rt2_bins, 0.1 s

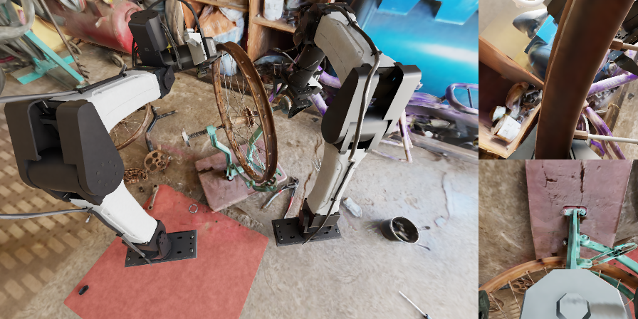R 379 -210 392, 6 21 -98, -95 -30 -12, 98. L 446 -19 546, 32 -95 -1, -59 -20 -78, 14. Camera -60 -3 790, 51 -6 -86, -12 -99 0

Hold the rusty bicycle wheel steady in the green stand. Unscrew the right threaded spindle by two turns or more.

0 128 128 128 128 128 129 0 128 128 128 128 128 128 254
